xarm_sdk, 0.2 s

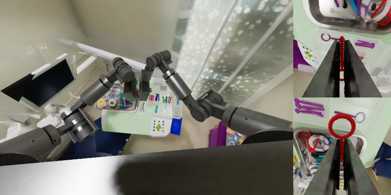R 515 5 115, 1 22 -97, -100 7 0, 6. L 516 29 112, -1 -21 -98, 100 -7 0, 6. Base. Head -5 58. Camera 64 -6 819, 53 -4 -85, -8 -100 -1
right.set_servo_cartesian([514.7, 4.6, 114.8, 179.9, 12.9, -93.9])
right.set_gripper_position(53)
left.set_servo_cartesian([516.5, 29.5, 111.5, 179.9, 11.9, 86.0])
left.set_gripper_position(49)
base.move(0.0, 0.0, 0.0)
head.move(-5.0, 57.9)

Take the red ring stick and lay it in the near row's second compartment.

right.set_servo_cartesian([514.8, 4.3, 115.0, 179.9, 12.9, -93.9])
right.set_gripper_position(0)
left.set_servo_cartesian([516.4, 29.3, 111.5, 179.9, 11.9, 86.0])
left.set_gripper_position(24)
head.move(-4.8, 57.8)
